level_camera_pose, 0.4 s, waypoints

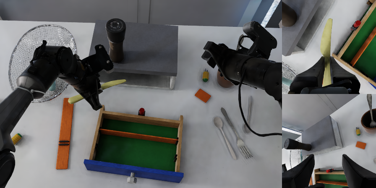R 197 577 414, -32 69 65, 79 58 -22, 54. L -104 716 412, 29 93 22, 44 8 -90, 11. Camera 861, 2 87 48, 100 -3 0
R549644354468569565579558478054 L474679353529593522544508410011

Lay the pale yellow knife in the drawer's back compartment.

R549644354468568566579558478054 L499687338537593509496511401000
